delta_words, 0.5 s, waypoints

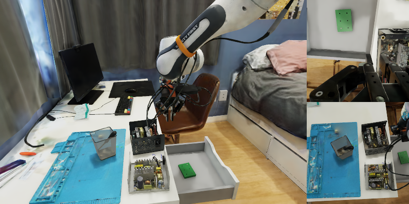R 64 382 690, 1 100 -1, -98 1 -19, 15. Camera 535, -1 40 92, 100 2 0

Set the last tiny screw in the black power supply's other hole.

R right 59 down 16 away 5 ccw 1 tipleft 1 close 1
